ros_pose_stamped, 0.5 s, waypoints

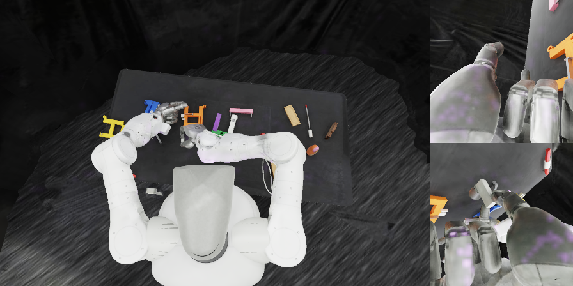R 416 137 119, -9 47 -88, -100 -2 9, 14, tips -41 -84 195, -41 -105 196, -24 -78 98, -3 -82 92, 18 -87 80. L 593 135 108, 24 -97 -9, 50 20 -85, 52, tips -50 63 200, -49 125 200, -25 75 101, -5 78 96, 15 80 86. Camera 42 -27 1288, 30 1 -96, 2 -100 -1
right_pose: {position: {x: 0.4156, y: 0.1371, z: 0.1186}, orientation: {x: -0.683, y: 0.688, z: 0.204, w: 0.137}}
right_gripper: {position: 0.0141}
right_thumb: {thumb_x: -0.0407, thumb_y: -0.0842, thumb_z: 0.1951}
right_index: {index_x: -0.0406, index_y: -0.1052, index_z: 0.1958}
right_middle: {middle_x: -0.0236, middle_y: -0.0780, middle_z: 0.0982}
right_ring: {ring_x: -0.0026, ring_y: -0.0816, ring_z: 0.0918}
right_little: {little_x: 0.0175, little_y: -0.0867, little_z: 0.0802}
left_pose: {position: {x: 0.5931, y: 0.1348, z: 0.1080}, orientation: {x: 0.117, y: 0.728, z: -0.623, w: 0.262}}
left_gripper: {position: 0.0519}
left_thumb: {thumb_x: -0.0501, thumb_y: 0.0631, thumb_z: 0.1996}
left_index: {index_x: -0.0492, index_y: 0.1249, index_z: 0.1998}
left_middle: {middle_x: -0.0254, middle_y: 0.0749, middle_z: 0.1006}
left_ring: {ring_x: -0.0052, ring_y: 0.0776, ring_z: 0.0960}
left_little: {little_x: 0.0152, little_y: 0.0804, little_z: 0.0858}

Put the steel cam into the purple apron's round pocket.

right_pose: {position: {x: 0.4289, y: 0.0916, z: 0.1853}, orientation: {x: -0.452, y: 0.813, z: 0.320, w: 0.181}}
right_gripper: {position: 0.0000}
right_thumb: {thumb_x: -0.0408, thumb_y: -0.0841, thumb_z: 0.1951}
right_ring: {ring_x: -0.0027, ring_y: -0.0817, ring_z: 0.0918}
left_pose: {position: {x: 0.5932, y: 0.1348, z: 0.1081}, orientation: {x: 0.116, y: 0.728, z: -0.623, w: 0.262}}
left_gripper: {position: 0.0547}
left_thumb: {thumb_x: -0.0499, thumb_y: 0.0635, thumb_z: 0.1996}
left_little: {little_x: 0.0152, little_y: 0.0805, little_z: 0.0857}
